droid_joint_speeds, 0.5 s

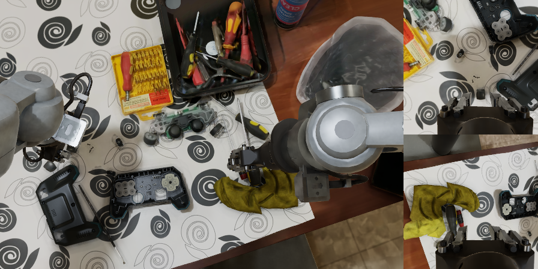R joints 29 28 -85 128 -20 5 -52, 325 -95 107, 12 32 -94, 20 92 34, 42. L joints -48 -70 125 -88 -32 3 36, 474 192 37, 0 0 -100, -78 63 0, 36. Camera 231 11 999, 19 -6 -98, -33 -95 0

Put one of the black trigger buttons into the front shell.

[0.00, 0.00, 0.00, 0.00, 0.00, 0.00, 0.00, 0.52, 0.04, 0.00, 0.01, 0.05, 0.03, -0.04, -0.02, 0.61]
